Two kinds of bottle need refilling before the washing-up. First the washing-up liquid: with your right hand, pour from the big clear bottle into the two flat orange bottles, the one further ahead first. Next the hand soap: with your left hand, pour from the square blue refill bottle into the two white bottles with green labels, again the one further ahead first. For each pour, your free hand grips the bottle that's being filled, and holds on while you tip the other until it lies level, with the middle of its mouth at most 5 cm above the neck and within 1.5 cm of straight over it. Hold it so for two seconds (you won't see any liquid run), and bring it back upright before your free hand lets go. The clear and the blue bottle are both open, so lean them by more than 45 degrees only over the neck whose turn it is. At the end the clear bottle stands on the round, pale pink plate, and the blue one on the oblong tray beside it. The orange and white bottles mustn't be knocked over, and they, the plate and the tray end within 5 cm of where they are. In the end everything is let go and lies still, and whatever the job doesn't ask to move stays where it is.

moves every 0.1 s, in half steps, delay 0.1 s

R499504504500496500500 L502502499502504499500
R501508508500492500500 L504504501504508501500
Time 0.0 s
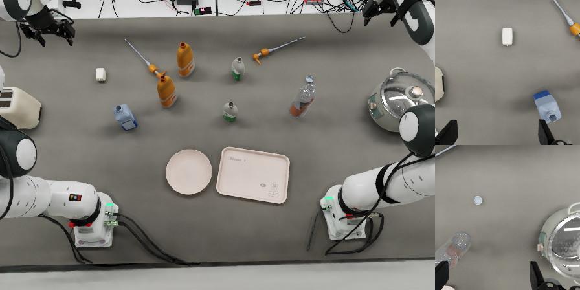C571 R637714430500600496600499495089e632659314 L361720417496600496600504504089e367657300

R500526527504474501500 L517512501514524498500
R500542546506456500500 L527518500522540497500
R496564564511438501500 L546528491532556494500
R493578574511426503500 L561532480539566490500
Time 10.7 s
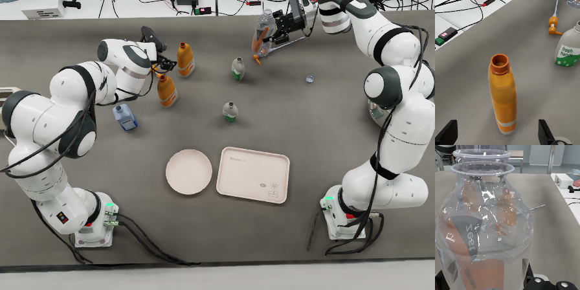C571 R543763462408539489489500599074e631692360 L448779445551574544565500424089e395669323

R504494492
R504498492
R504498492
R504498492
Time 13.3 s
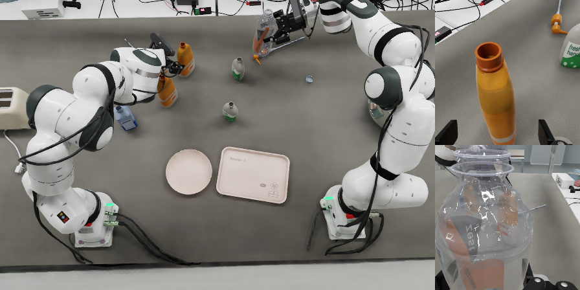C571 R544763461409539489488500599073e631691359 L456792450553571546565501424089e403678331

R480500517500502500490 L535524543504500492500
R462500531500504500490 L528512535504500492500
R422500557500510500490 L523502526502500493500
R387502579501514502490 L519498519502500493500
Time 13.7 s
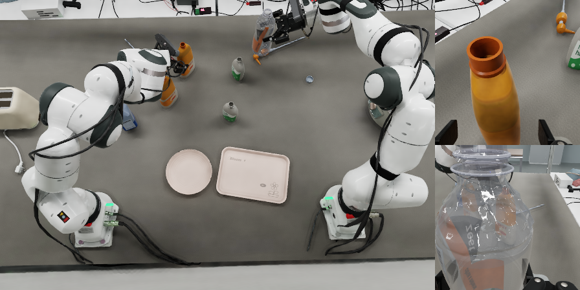C571 R542763462409540491490499599073e630692360 L459797454553570548565502424089e407684335

R352508588499518503490 L518496515502500493500
R333514588497520503490 L515496514500500494500
R324522574497520505490 L514498512500500494500
R324526561497520505490 L514498512500500494500
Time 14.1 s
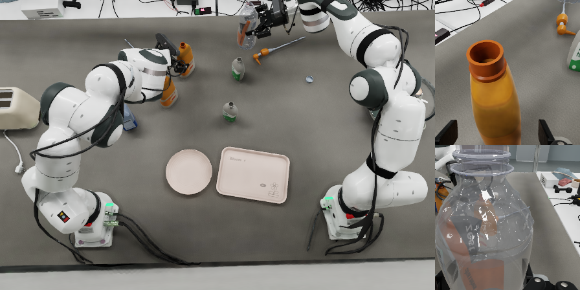C571 R523763471409541499498498600073e621698363 L460797455554569548565502424089e407684336

R326530542498518507490 L512500511500500494460
R328530529498518507490 L507500508501500496460
R335534516500518506490 L504502505499500498460
R341536508500516506490 L503502501500500500460
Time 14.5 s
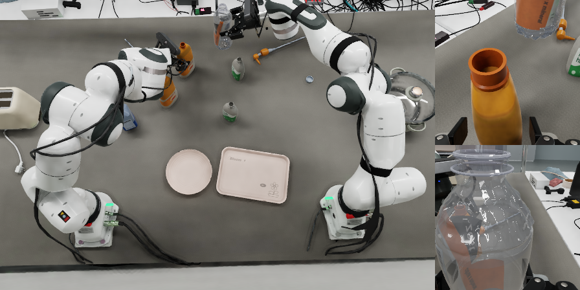C571 R497768474409541507507498600073e607709365 L461797456556568548565500424064e407685337

R378532506506514498490 L502500499500500500460
R413528511514510491490 L501500497500500500460
R456524519525506475490 L501502496500500500460
R484520522536504461490 L501502496500500500460
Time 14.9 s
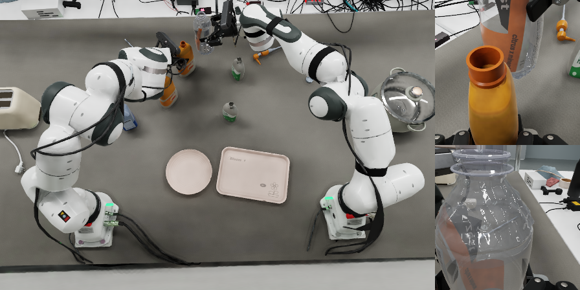C571 R479773472410542513512495599073e596717363 L461797457556568548565500424041e407685337

R499516521541502453490 L501502496500500500460
R498512513544502448490 L499502496
R496506506545500445490 L499502496
R498504501545502443490 L499502496
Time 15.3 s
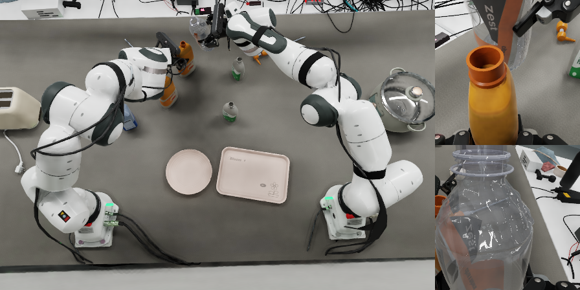C571 R477777474422557525509470595073e588717359 L461797457556567548565500424040e407685337

R502502499545502443490 L499502496
R508500499545502443490 L499502496
R516492503545502443490 L499502496
R521486508547502443490 L499502496
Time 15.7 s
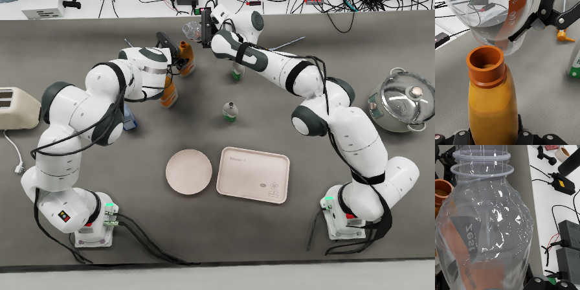C571 R477778475439568540499448585073e580715352 L461797457556567548565500424040e407685337

R523478512547502443490 L499502496
R523472512547500443490 L499502496
R520466510547500445490 L499502496
R516462510547500445490 L499502496
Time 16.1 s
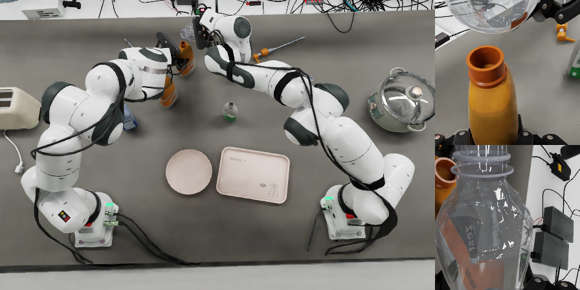C571 R480774477458571556482433572073e574713345 L461797457556567548565500424040e407685337

R511466507545500450490 L499502496
R504470507541500453490 L499502496
R499478504535500459490 L499502496
R497482503533500464490 L499502496
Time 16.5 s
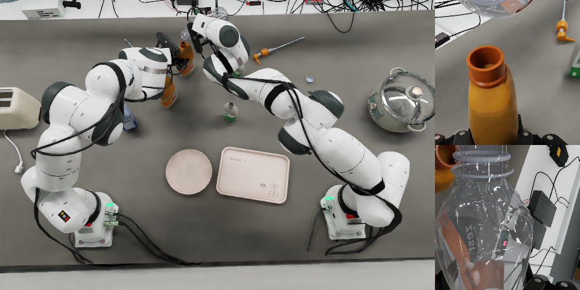C571 R482768478472567569468426559073e569713339 L461797457556567548565500424040e407685337

R497488503524500471490 L499502496
R494492502520500477490 L499502496
R494498500515500482490 L499502496
R493500498512500486490 L499502496
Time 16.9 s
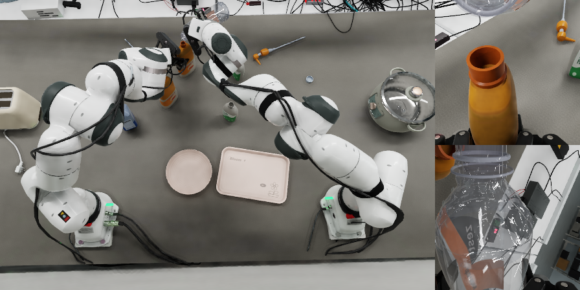C571 R483765479480562576458425551073e565714336 L461797457556567548565500424040e407685337

R491502497509500489490 L499502496
R491504497507500489490 L499502496
R491504497508500491490 L499502496
R489504497506500492490 L499502496
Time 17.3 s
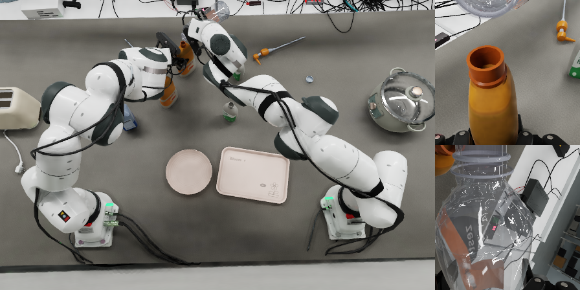C571 R483764479482561577457425550073e565715335 L461797457556567548565500424040e407685337

R489502497504500494490 L499502496
R492500501 L499502496
R497498503 L499502496
R501496504 L499502496
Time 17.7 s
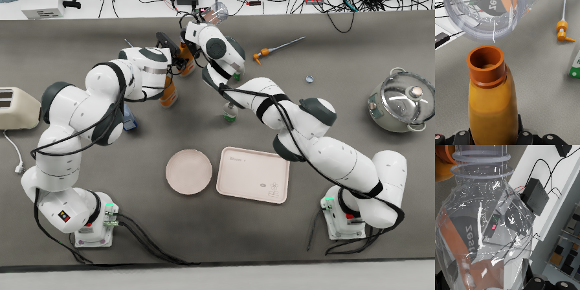C571 R482765478484560578454425548073e564716335 L461797457556567548565500424040e407685337

R504498505 L499502496
R503498503 L499502496
L499502496
L499502496
L499502496
L499502496
L499502496
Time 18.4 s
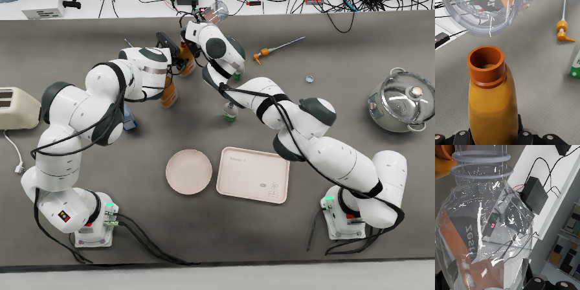C571 R482765479484560579454425547073e564717335 L461797457556567548565500424040e407685337

L499502496
L499502496
L499502496
L499502496
L499502496
hold
L499502496
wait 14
R500502500
R500504500499500503490
R499514498491500511490
R499522498483500520490
R494532496471500535490
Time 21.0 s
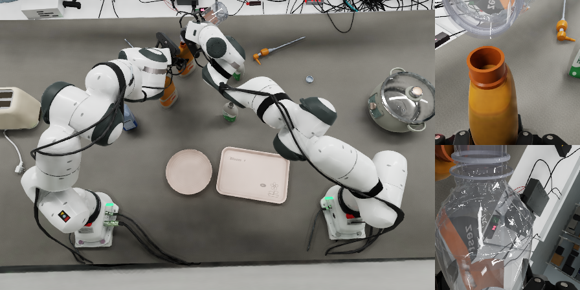C571 R482766478483561577456425549073e565716336 L461797457556567548565500424040e407685337

R494538494464500543490
R491538492458498552490
R489536491457498554490
R486534488455500555490
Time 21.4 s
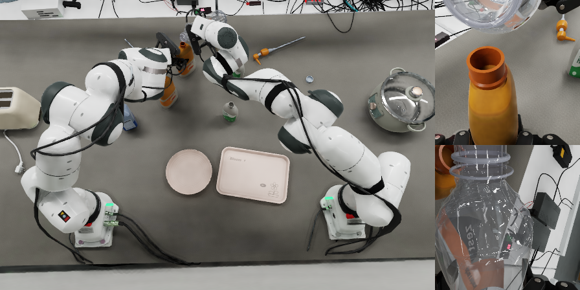C571 R481772477470569566471428563073e570714341 L461797457556567548565500424040e407685337

R483532487455500555490
R480530485455500555490
R480528485453500555490
R486520490453502555490
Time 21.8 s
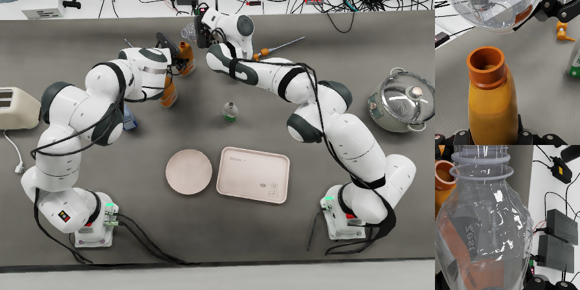C571 R479776475450571549489438578073e577712349 L461797457556567548565500424040e407685337

R492514494451502556490
R495506497451502556490
R494502502451500556490
R493500504452502558490
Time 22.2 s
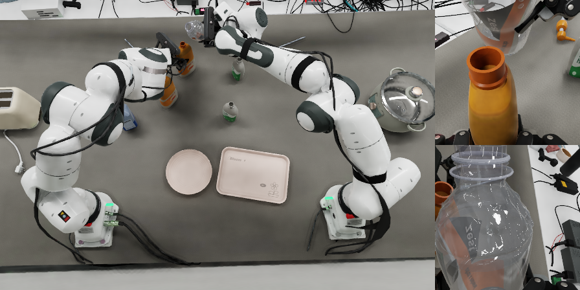C571 R478776474432566533503458591073e585713355 L461797456556567548565500424040e407685337

R492500507452502560490
R490504509455504557490
R489504510457504554490
R489506510466504545490
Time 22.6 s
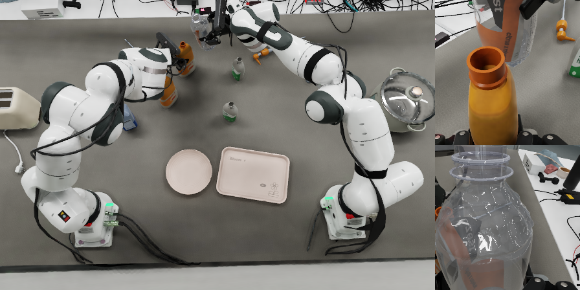C571 R479773473417553518510482598073e592715361 L461797456556567548565500424040e407685337

R487506511474504536490
R486508509483504526490
R485510507489504518490
R485512505492504515490
